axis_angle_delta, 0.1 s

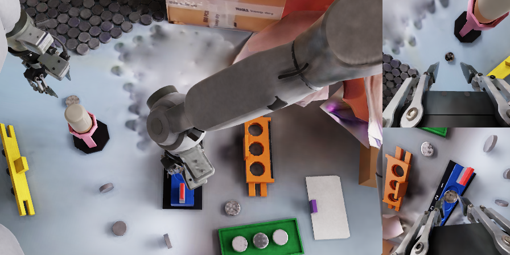R 358 12 76, 1 -2 -100, -34 94 -2, 37. L 617 271 85, -11 -14 -98, -77 64 0, 54. Camera 118 44 1002, 34 -7 -94, -20 -98 0

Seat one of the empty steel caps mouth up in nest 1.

right position: -0.3 0.5 -0.1; rotation: 0.76 0.52 -0.38 1.1; gripper: 0.0
left position: 0.2 0.2 -2.7; rotation: 0.97 0.11 -0.23 0.7; gripper: 5.3
